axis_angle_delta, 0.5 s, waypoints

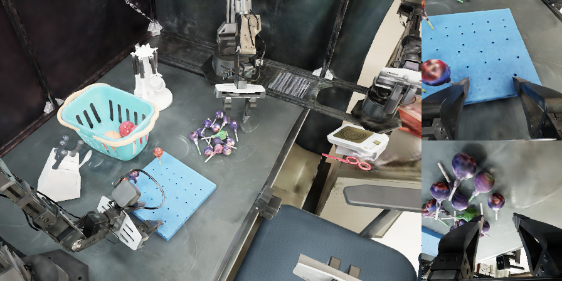R -144 -209 43, -5 28 -96, -80 -58 -13, 43. L -88 188 24, -24 -79 -56, -95 30 -2, 63. Camera -426 516 782, 31 -60 -73, -89 -46 1

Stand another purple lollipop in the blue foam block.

right position: 0.4 -0.1 -1.9; rotation: -0.66 -0.67 0.34 1.3
left position: 0.4 0.7 -1.0; rotation: 0.97 -0.21 0.14 2.8
